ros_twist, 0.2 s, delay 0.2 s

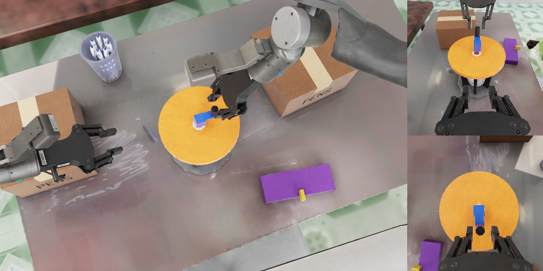R 392 -68 232, 0 50 -86, 100 -1 0, 29. L 383 140 240, 4 -93 -37, -100 -4 0, 31. Camera 117 51 1045, 27 -9 -96, -32 -95 0

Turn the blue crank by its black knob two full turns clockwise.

right_twist: {linear: {x: -0.001, y: 0.013, z: -0.026}, angular: {x: 0.00, y: 0.00, z: 0.00}}
right_gripper: {position: 0.030}
left_twist: {linear: {x: 0.000, y: 0.000, z: 0.000}, angular: {x: 0.00, y: 0.00, z: 0.00}}
left_gripper: {position: 0.032}
